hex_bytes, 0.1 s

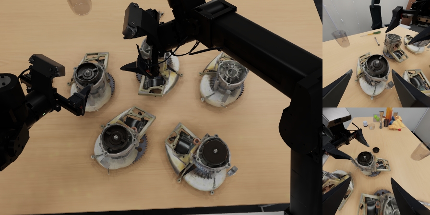R -72 542 395, -84 54 1, 3 3 100, 87. L -204 577 342, 49 36 79, 85 0 -52, 86. Camera 709, 1 91 42, 100 -1 0

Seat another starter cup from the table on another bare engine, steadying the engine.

75D8AC7057F186C81B0127F26EA7977E277A812000
